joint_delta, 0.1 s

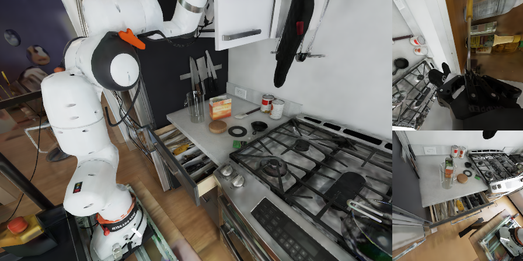R joints -27 11 39 -74 -58 132 151, 776 -3 597, 82 -44 -37, 30 -23 93, 8. Camera 43 -478 593, 50 66 -57, 75 -66 -10

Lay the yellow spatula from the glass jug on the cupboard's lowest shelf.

R588671502703448474386492
